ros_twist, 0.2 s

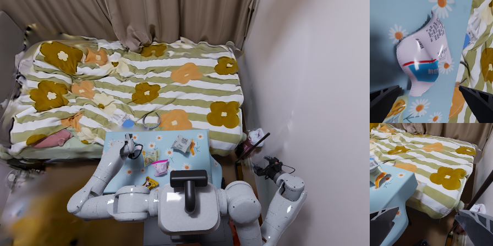R 250 -413 241, 75 31 -58, 37 -93 -2, 79. L 413 326 108, 43 4 -90, 90 13 43, 78. Camera -113 29 1383, 47 -3 -88, -3 -100 2

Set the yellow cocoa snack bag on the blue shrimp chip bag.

right_twist: {linear: {x: 0.000, y: 0.000, z: 0.000}, angular: {x: 0.00, y: 0.00, z: 0.00}}
right_gripper: {position: 0.079}
left_twist: {linear: {x: -0.002, y: 0.011, z: 0.000}, angular: {x: 0.06, y: -0.03, z: -0.02}}
left_gripper: {position: 0.078}
